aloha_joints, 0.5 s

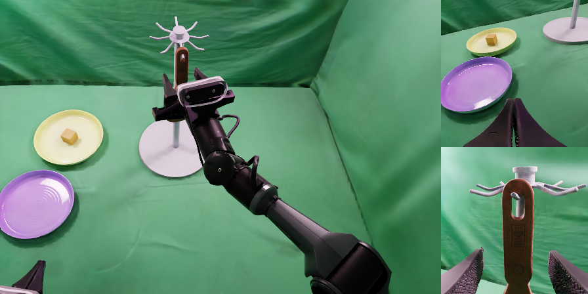R joints 37 105 -86 50 -24 -47, 490 3 350, 94 35 1, 35 -94 -3, 61. L joints -12 1 -1 13 21 -7, 171 279 130, 94 -10 -32, -16 -97 -16, 0. Camera 3 9 878, 52 -12 -84, -5 -99 11
[-0.208, 0.016, -0.009, 0.225, 0.367, -0.116, 0.00, 0.641, 1.825, -1.504, 0.873, -0.421, -0.821, 0.61]

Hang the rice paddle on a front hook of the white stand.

[-0.208, 0.016, -0.009, 0.225, 0.367, -0.116, 0.00, 0.698, 1.668, -1.253, 0.855, -0.521, -0.774, 0.62]
